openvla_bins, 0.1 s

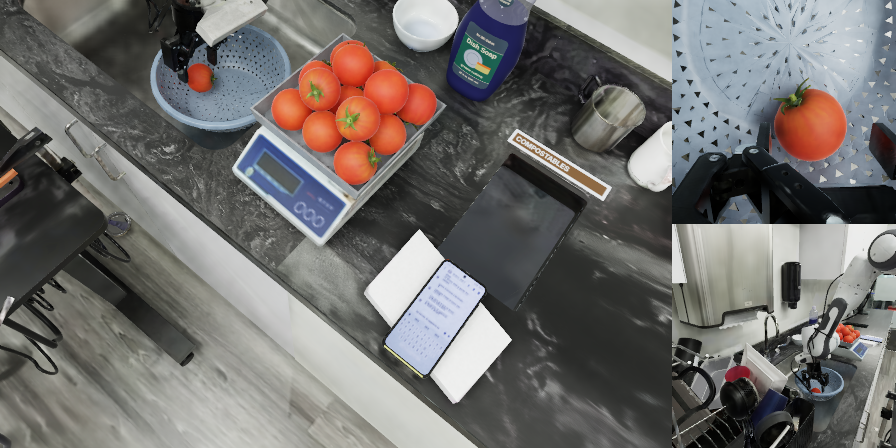R -274 -306 957, -19 52 84, -59 62 -51, 73. Camera 672, 6 -41 -91

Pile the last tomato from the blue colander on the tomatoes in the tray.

128 129 130 127 128 129 212
